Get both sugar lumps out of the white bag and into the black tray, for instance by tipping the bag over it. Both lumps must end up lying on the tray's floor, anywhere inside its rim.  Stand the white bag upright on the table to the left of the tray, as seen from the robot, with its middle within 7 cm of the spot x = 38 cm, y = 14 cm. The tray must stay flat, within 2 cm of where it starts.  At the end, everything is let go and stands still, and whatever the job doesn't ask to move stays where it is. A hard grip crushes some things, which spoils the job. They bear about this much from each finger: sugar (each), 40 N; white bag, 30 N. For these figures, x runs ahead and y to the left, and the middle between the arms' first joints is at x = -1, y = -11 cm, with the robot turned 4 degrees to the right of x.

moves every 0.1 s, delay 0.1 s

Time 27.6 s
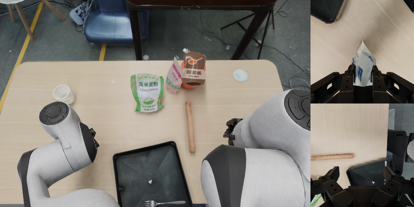C566 R548643273500600500495500400085e539558154 L424694288487599494425486435028e475574197

L501499500500500500523
L501499500500500500514
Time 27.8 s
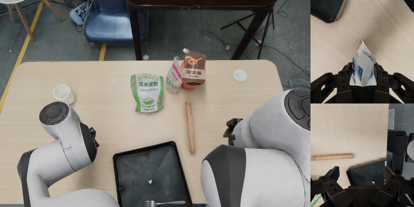C566 R548643273500600500495500400085e539558154 L424694288487599494425486435049e475574197

L501499500500500500506
hold
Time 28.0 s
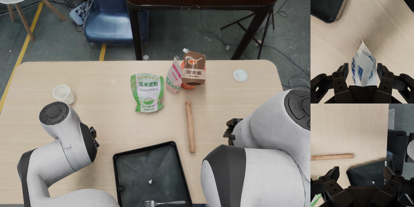C566 R548643273500600500495500400085e539558154 L424694288487599494425486435055e475574197

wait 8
L502487500
L503475501
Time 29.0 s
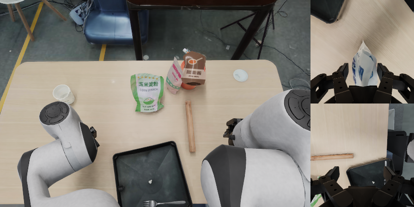C566 R548643273500600500495500400085e539558154 L424693288487599495425487435055e475574196

L506454501
L506438501
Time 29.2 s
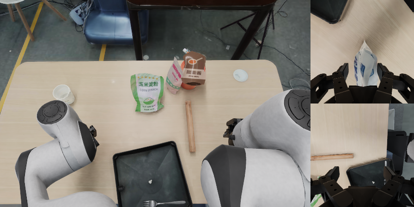C566 R548643273500600500495500400085e539558154 L425690289489599495425488435055e475574194

L506428501
L506424501498499503500
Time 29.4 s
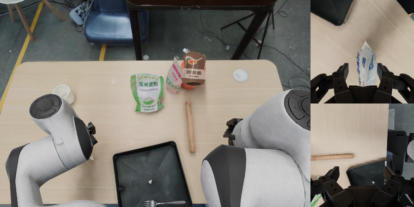C566 R548643273500600500495500400085e539558154 L427681289490599495424490436055e475575189

L502447499498498503500
L498470497498498504500
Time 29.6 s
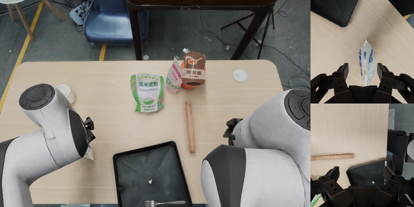C566 R548643273500600500495500400085e539558154 L428670290490599496424490436055e475576185

L495489495497497503500
L494498493497497503500
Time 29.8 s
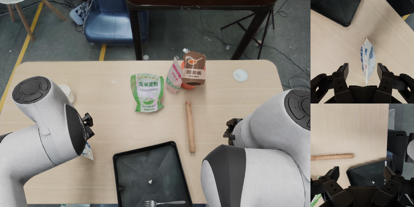C566 R548643273500600500495500400085e539558154 L429665291490599497424490436055e476577183

L494500493497497503500
L493500494497498503500
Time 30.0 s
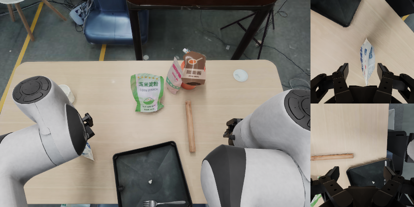C566 R548643273500600500495500400085e539558154 L429665291489599496424489436055e476578183

L494500495498498502500
L496500498
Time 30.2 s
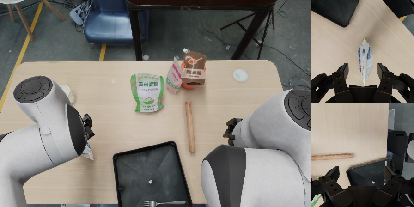C566 R548643273500600500495500400085e539558154 L428665290488599495425488435055e476578183

L498500499
hold
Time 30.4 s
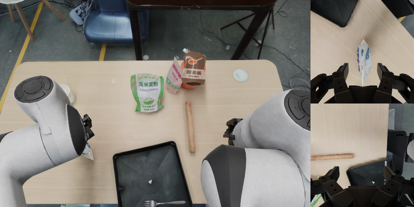C566 R548643273500600500495500400085e539558154 L428665289487599494426487435055e476578183

hold
hold
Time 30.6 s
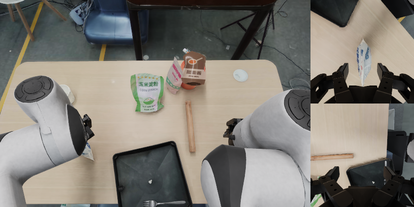C566 R548643273500600500495500400085e539558154 L428665289487599494426486435055e476578182

hold
hold
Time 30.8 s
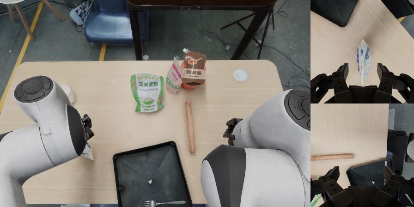C566 R548643273500600500495500400085e539558154 L428665289487599494426487434055e476578183

hold
hold
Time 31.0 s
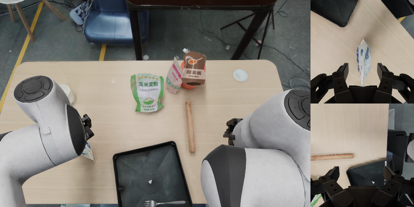C566 R548643273500600500495500400085e539558154 L428665289487599494426487434055e476578183

hold
hold
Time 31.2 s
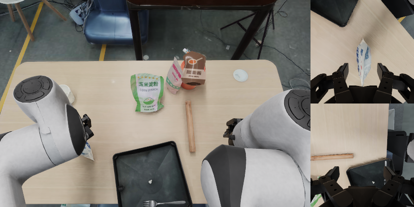C566 R548643273500600500495500400085e539558154 L428665289487599494426487434055e476578183

hold
hold
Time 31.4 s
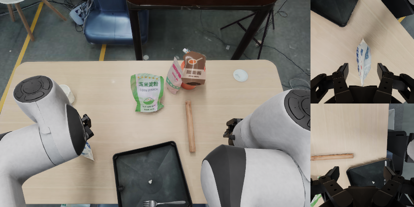C566 R548643273500600500495500400085e539558154 L428665289487599494426487434055e476578183

hold
hold
